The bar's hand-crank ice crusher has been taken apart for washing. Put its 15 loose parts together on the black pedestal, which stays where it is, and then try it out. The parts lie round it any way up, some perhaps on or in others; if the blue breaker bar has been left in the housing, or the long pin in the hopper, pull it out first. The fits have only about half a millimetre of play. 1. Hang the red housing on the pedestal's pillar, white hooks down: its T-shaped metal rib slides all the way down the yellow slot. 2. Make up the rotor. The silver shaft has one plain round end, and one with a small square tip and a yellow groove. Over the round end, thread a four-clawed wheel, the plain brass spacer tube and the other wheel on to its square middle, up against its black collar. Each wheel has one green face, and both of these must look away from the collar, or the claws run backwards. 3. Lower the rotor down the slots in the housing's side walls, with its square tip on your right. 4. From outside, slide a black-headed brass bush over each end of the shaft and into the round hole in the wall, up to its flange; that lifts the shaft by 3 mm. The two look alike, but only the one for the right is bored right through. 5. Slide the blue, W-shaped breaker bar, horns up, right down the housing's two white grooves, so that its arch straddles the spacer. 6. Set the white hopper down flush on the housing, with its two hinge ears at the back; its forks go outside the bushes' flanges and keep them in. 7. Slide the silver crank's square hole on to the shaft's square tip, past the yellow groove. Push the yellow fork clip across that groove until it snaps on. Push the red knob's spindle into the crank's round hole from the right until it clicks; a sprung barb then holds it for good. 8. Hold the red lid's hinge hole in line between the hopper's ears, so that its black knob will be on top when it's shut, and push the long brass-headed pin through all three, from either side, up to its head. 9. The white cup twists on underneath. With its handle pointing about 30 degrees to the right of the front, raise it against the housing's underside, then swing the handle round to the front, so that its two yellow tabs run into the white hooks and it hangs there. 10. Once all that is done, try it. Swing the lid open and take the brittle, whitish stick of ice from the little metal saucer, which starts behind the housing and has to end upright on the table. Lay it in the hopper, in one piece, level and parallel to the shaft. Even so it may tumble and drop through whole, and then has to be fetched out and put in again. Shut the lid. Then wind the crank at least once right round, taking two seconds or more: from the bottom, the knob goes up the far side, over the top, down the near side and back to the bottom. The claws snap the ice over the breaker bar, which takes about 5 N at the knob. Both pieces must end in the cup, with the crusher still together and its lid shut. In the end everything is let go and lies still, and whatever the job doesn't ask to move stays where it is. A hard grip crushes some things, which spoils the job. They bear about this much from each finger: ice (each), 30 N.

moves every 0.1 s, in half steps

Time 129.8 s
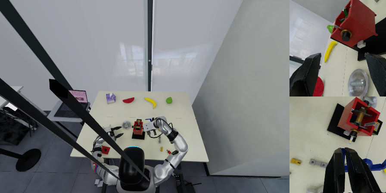C548 R500695343451586511474473593005e550670304 L450718352588512546514585450059e415710292

R412500536465528562496
R419496532469526563496
R423494527473524565496
R433492523477522567496
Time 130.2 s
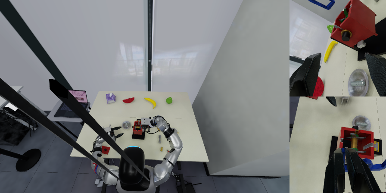C548 R488699348424565506499490599005e545679309 L450718352588512546514585450059e415710292

R439490519481522569496
R447488516491514564496
R450486512499508560496
R466480508506502540496
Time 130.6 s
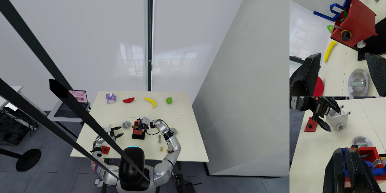C548 R480701351407536510511501599006e545691309 L450718352588512546514585450059e415710292

R480480503505500520495
R490480502506500508496
R490482500506500506496
R490482500506498506496
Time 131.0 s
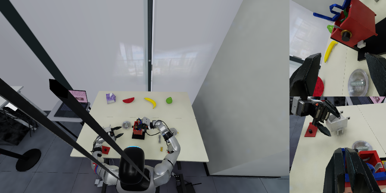C548 R479701352406532511512501599005e545693309 L450718352588512546514585450059e415710292

R490482500506498504496
R492484496504496504496
R492486494
R494490494
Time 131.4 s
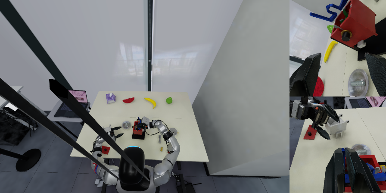C548 R478699352405530511511499599005e545693309 L450718352588512546514585450059e415710292

R498496498
hold
hold
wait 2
R502500500500500510496
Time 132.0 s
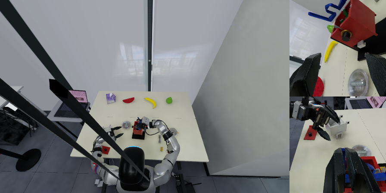C548 R478698352405529511511499599005e544693309 L450718352588512546514585450059e415710292

R502498498501500522496
R502496498503500530496
R502492498505500532496
R502492498505500532496
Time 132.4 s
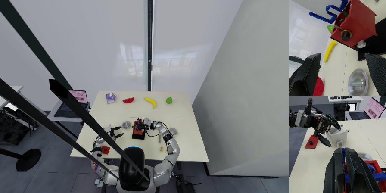C548 R478698351402513511511500599005e545698307 L450718352588512546514585450059e415710292

R502492498506500534496
R502496498505500524496
R502502500505500514496
R502508498502500506496
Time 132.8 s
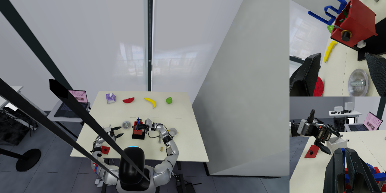C548 R479698351401500511511499599005e544703306 L450718352588512546514585450059e415710292

R500514498
R500510498
R500508498
R500508498
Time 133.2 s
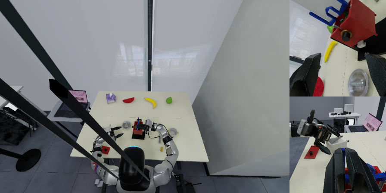C548 R479698351401499512512499599005e544704305 L450718352588512546514585450059e415710292

R500508498
R500508498
R498506496
R498506496
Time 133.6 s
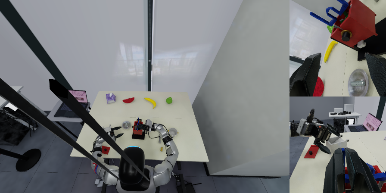C548 R479699351401499512512499599005e544704305 L450718352588512546514585450059e415710292

R498504496
hold
hold
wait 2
R500500498508502498496
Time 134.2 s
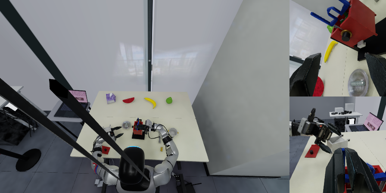C548 R478699351401499511511499599005e544704305 L450718352588512546514585450059e415710292

R498500496518502497496
R500500494522502497496
R500502494520502497496
R500504496512502497496
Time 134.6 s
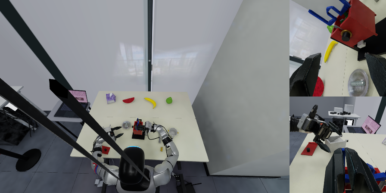C548 R478700349401499511511488599005e544705304 L450718352588512546514585450059e415710292

R502504500506502500496
R504506502
R502506502
R502506500
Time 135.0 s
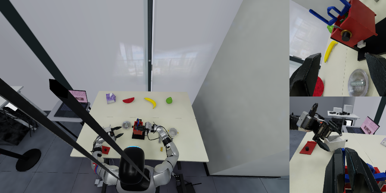C548 R478700349401499512512486598005e544706304 L450718352588512546514585450059e415710292

R500506498
R500506496
R500506494496500498496
R500506498492500498496
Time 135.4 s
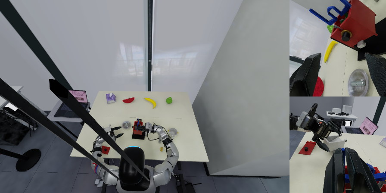C548 R478701349401499513513486598005e544706303 L450718352588512546514585450059e415710292

R500506502488498499496
R500504504484498501496
R500504504484496501496
R500502506484498503496
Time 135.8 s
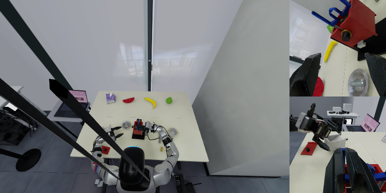C548 R478701350401500513513493599005e544705304 L450718352588512546514585450059e415710292

R500502506482502503496
R500502506486500501496
R500502506488496501496
R500504506492496500496
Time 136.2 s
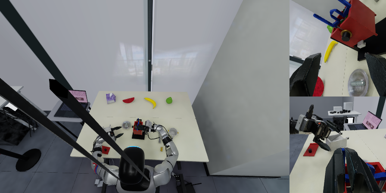C548 R478702351401500512512500599005e544705305 L450718352588512546514585450059e415710292

R500502504
hold
R500496502
R500496502
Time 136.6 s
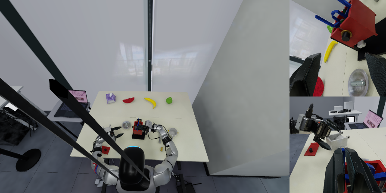C548 R478702351401500512512501599005e543705305 L450718352588512546514585450059e415710292

R500496502
R500496502
hold
hold
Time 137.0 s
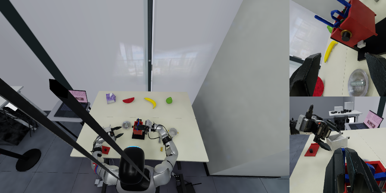C548 R478702352401500512512501599005e543705305 L450718352588512546514585450059e415710292

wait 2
R500504500
R500510500
R500510500
R500516498
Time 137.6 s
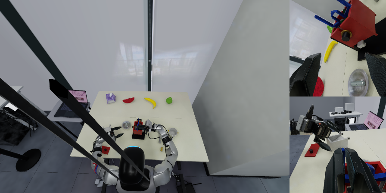C548 R478702352401499511511501599005e543705305 L450718352588512546514585450059e415710292

R500522498
R500520498
R500518498
R500520498
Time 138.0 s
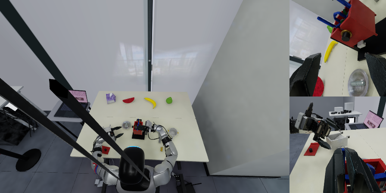C548 R478704352401499512512501599005e542706305 L450718352588512546514585450059e415710292

R500520498
R500520500
R500522500
R500520498
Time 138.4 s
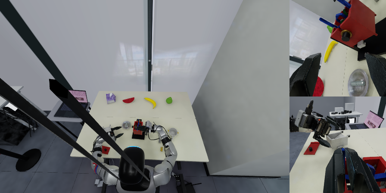C548 R478706351401498511511501599005e542707305 L450718352588512546514585450059e415710292

R500524498
R500524498
R502518498
R502518498
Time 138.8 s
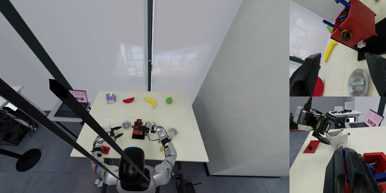C548 R478708352401499511511501599005e541708304 L450718352588512546514585450059e415710292

R500518498
R500520498
R500520498
R500516498
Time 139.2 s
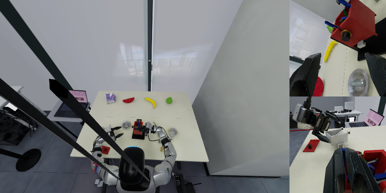C548 R478710352401499511511501599005e541708304 L450718352588512546514585450059e415710292

R502512498
R500510498
R500510498
R500510498
R500510498
R500508498
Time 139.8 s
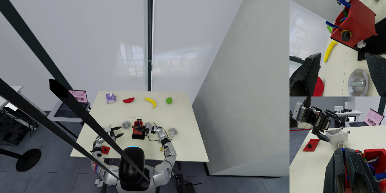C548 R478710351401499511511501599005e541709304 L450718352588512546514585450059e415710292

R500508498
R500506498
R500504498
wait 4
R500500500500502500514
R500500500500502500513
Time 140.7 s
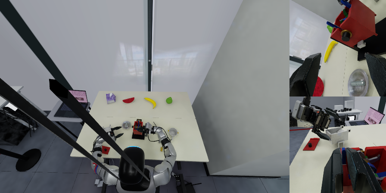C548 R478712351401500512512502599012e541709304 L450718352588512546514585450059e415710292

R502496500502500500509
R502492504
R502492504
R502494504
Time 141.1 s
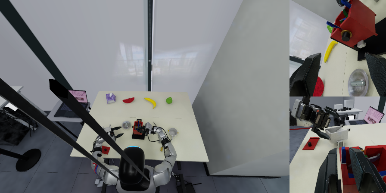C548 R478712351401500512512502599017e541709304 L450718352588512546514585450059e415710291

R514494499 L495494488497492482522
R530492499 L489490476492484466522
R550488496 L479478467492474448512
R562486491 L473466467491468440500
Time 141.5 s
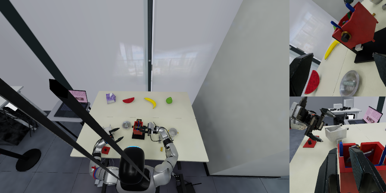C548 R485711351401501512512501599017e544708302 L448718347584499555536576446081e413713281

R568490493498506500540 L463466468489462438500
R568492495498512496540 L459466470487458439500
R578496497498520492529 L453472474485456443500
R590496498498524490510 L449478476484454445500
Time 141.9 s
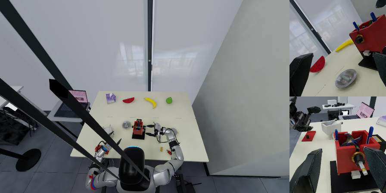C548 R499711350402506521521501598059e552705296 L441716341562479576573551454081e412714265

R586494498500524492500 L443488481480452449500
R574492499500520494500 L441496483476450451500
R542492500500512498500 L439506489472448457500
R520492501 L442516491470446459500
